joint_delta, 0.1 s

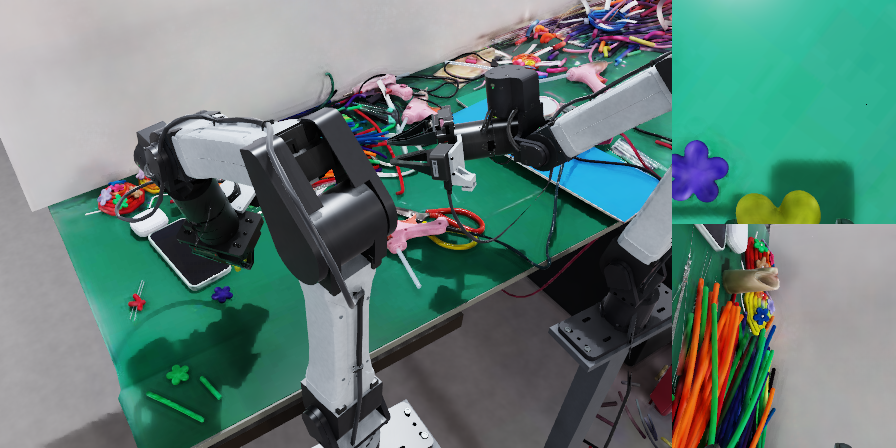R joints 13 81 30 34 -45 -92, 330 -35 164, 51 83 -21, 27 8 96, 32. L joints 13 92 68 -61 17 64, 299 249 98, 14 -27 -95, -78 -62 6, 27. Camera -327 428 756, 64 -35 -68, -48 -88 -1

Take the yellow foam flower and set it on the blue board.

R547527483530482429501 L461525563455540613494
